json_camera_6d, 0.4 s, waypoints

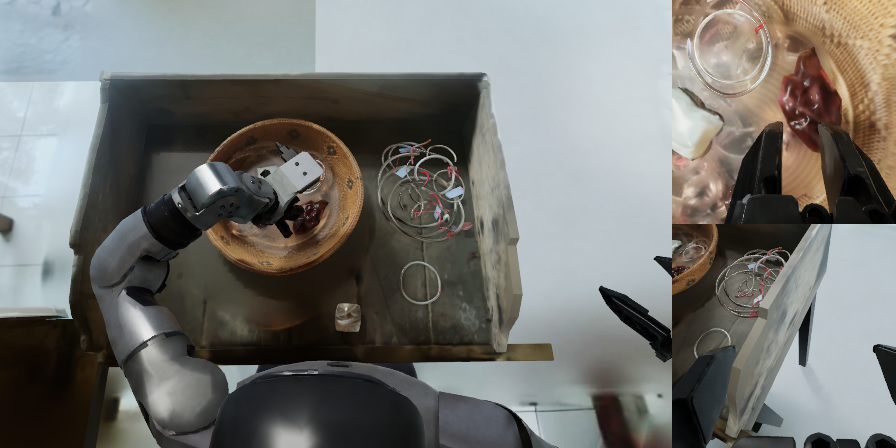R 350 63 439, -38 -53 76, 91 -38 19, 81. L -69 -29 648, 33 4 94, 59 77 -24, 19. Camera 665, 0 -32 -95
{"right": {"position": [0.350, 0.063, 0.439], "rotation": [-0.187, -0.763, -0.619, 0.907, -0.376, 0.189], "gripper": 0.081}, "left": {"position": [-0.069, -0.029, 0.648], "rotation": [0.741, -0.632, -0.229, 0.587, 0.774, -0.237], "gripper": 0.019}}

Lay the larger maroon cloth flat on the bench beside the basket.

{"right": {"position": [0.350, 0.063, 0.438], "rotation": [-0.187, -0.763, -0.619, 0.907, -0.376, 0.190], "gripper": 0.081}, "left": {"position": [-0.065, -0.019, 0.648], "rotation": [0.753, -0.623, -0.212, 0.572, 0.778, -0.260], "gripper": 0.020}}
